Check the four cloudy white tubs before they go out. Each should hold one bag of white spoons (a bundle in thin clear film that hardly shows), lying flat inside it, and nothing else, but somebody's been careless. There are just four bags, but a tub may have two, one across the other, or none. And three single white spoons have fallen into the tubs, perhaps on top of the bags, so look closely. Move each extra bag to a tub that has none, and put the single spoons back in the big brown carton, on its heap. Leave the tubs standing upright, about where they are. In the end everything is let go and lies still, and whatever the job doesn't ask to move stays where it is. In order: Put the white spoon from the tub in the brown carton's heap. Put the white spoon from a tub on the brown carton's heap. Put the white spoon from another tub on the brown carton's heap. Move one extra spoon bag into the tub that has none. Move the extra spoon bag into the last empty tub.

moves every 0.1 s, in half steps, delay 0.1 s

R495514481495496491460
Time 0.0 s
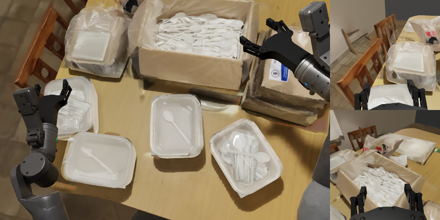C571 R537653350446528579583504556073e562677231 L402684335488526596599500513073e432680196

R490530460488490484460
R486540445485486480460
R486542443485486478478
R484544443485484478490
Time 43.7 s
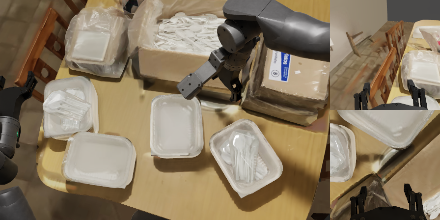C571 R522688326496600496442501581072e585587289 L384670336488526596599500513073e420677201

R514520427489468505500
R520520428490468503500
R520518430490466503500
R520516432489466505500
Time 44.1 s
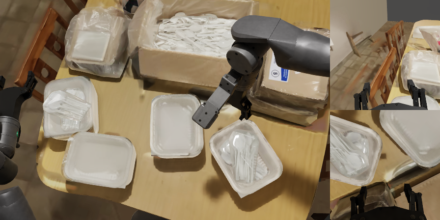C571 R525692312496599488424504565072e591590286 L384670336488526596599500513073e420677201

R520516432489466506500e533526481
R520518432491468507500e535530479
R516520428489468506500
R516520428489468506500
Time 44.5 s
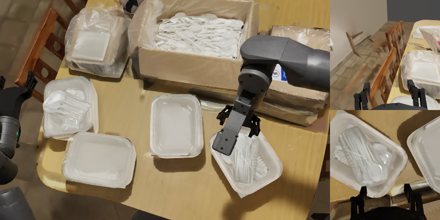C571 R528695299495598481410504543072e597593282 L384670336488526596599500513073e420677201

R512514457493482503500
R512512461493484503500
R512514461495480505500e518522486
R512516455493480505500e520526485
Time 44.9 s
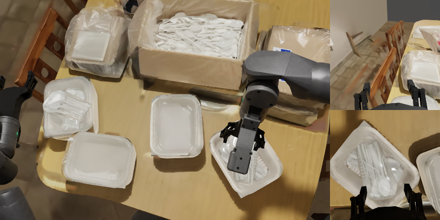C571 R531697290495597476404502528072e599595280 L384670336488526596599500513073e420677201

R508510471493488503500
R507510479495492503500
R507512483497490504500
R507514479496490501500
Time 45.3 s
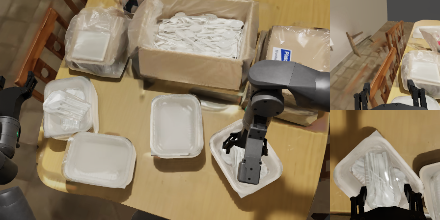C571 R532699284494596472402500518072e602598278 L384670336488526596599500513073e420677201

R507512483496492501500
R504512484498494502500
R504510486498494502500
R506510485498492502500
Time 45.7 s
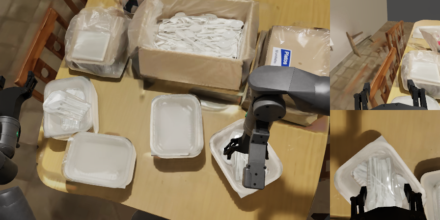C571 R533701281495595470401498513072e602599278 L384670336488526596599500513073e420677201

R506510487498492502500
R504508488
R503504494e505512495
R502502498e505512495
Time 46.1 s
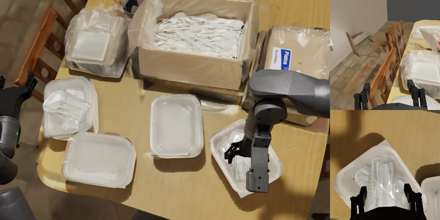C571 R533702279495595469400497509072e602600278 L384670336488526596599500513073e420677201

R502502498
R504502499
R504502499
hold
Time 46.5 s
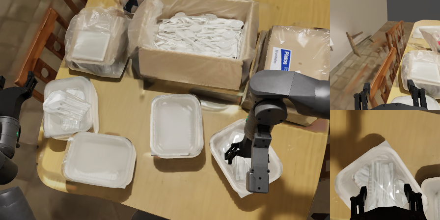C571 R533703279495595469400497509072e603601278 L384670336488526596599500513073e420677201

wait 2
R500506500
R500512500
R500514500
R500514500
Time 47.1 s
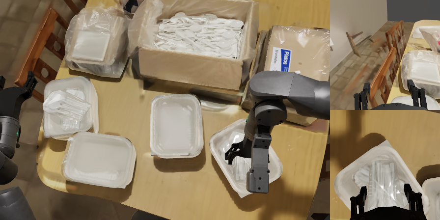C571 R533704279495595469400497509072e603601278 L384670336488526596599500513073e420677201

R500514500
R500516500
R500512500
R500512500
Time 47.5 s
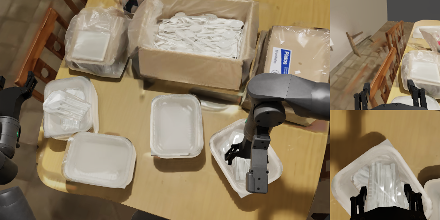C571 R534706279495595469400497509072e602602279 L384670336488526596599500513073e420677201

R500514500e502510498
R500514498e502512498
R500514498
R500514500
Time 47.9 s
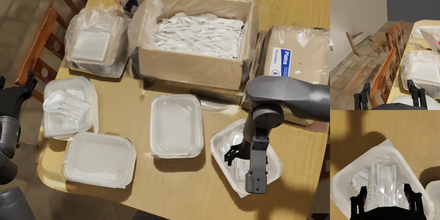C571 R534709279495595469400497508072e602604279 L384670336488526596599500513073e420677201

R498510502
R500506502
R500502500
hold
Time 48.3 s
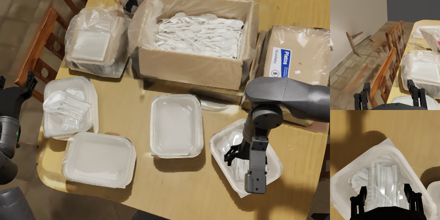C571 R534710279495595469400497509072e601604279 L384670336488526596599500513073e420677201

hold
R500502500500500500460
R500504500500500500460
R500502500500500500460
R500502500500500500460
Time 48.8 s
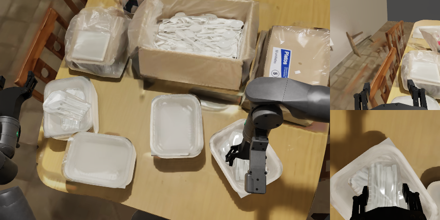C571 R534711279495595469400497509063e601604279 L384670336488526596599500513073e420677201

R500502500500500500460
hold
R492476503
R485450508
R462448523502498502490
